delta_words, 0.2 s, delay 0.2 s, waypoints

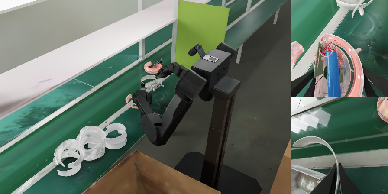R 88 1142 1937, -67 69 26, 59 29 76, 4. L -16 1148 1636, 5 74 67, 100 1 -9, 80. Camera 1223, 0 56 83, 100 0 0

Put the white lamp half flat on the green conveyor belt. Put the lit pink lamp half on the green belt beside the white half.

R left 99 down 3 away 6 tipnear 1 ccw 1 close 4 L left 112 up 1 away 49 tipaway 1 ccw 21 close 41
